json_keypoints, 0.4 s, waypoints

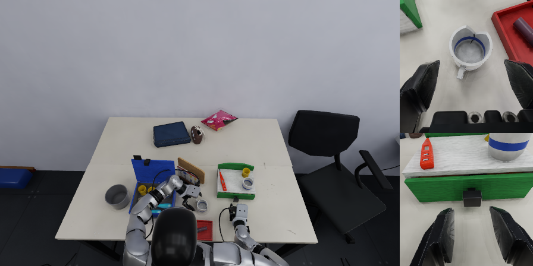R 254 -241 46, 93 -6 -37, -7 -100 -2, 43. L 269 -50 52, -27 -64 -72, -93 38 1, 76. Camera -116 -47 1008, 66 -2 -75, -1 -100 1
{"right": {"points": [142.6, -234.6, 90.9, 255.8, -209.8, 46.7, 251.4, -272.8, 45.2]}, "left": {"points": [301.4, 27.7, 138.0, 224.7, -31.4, 52.5, 313.3, -67.8, 51.8]}}

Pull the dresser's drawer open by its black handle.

{"right": {"points": [140.4, -235.6, 89.7, 253.5, -211.7, 44.7, 249.1, -273.8, 43.9]}, "left": {"points": [302.0, 23.5, 142.3, 225.7, -35.0, 56.0, 314.1, -72.1, 56.2]}}
